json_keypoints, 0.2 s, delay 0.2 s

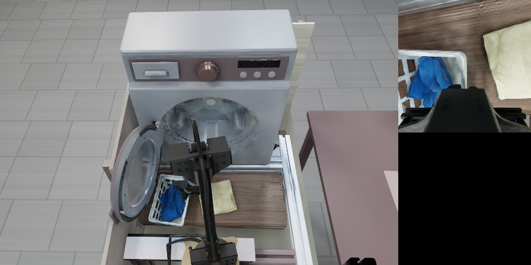R 213 75 54, 1 21 -98, -13 -97 -21, 7. Camera -201 -3 927, 59 5 -80, 3 -100 -4
{"arm": {"points": [212.4, 49.4, 171.7, 215.1, 87.6, 57.2, 211.7, 61.8, 51.6]}}

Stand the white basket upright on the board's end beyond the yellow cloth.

{"arm": {"points": [216.2, 11.4, 221.9, 220.0, 47.3, 107.0, 217.2, 28.0, 102.6]}}
